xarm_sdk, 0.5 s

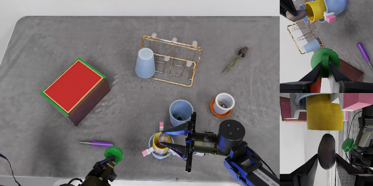R 183 -57 196, 17 97 -18, -99 17 1, 30. L 111 92 215, 75 -31 -58, -38 51 -77, 11. Camera 1 -6 864, 44 3 -90, 2 -100 -3
right.set_servo_cartesian([183.5, -57.0, 196.4, 176.9, 79.6, -102.9])
right.set_gripper_position(269)
left.set_servo_cartesian([111.0, 92.2, 215.1, -126.8, 15.5, -123.7])
left.set_gripper_position(98)

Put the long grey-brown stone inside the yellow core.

right.set_servo_cartesian([184.1, -57.4, 175.9, 179.6, 79.9, -100.3])
right.set_gripper_position(0)
left.set_servo_cartesian([110.9, 92.2, 215.1, -126.9, 15.5, -123.8])
left.set_gripper_position(0)
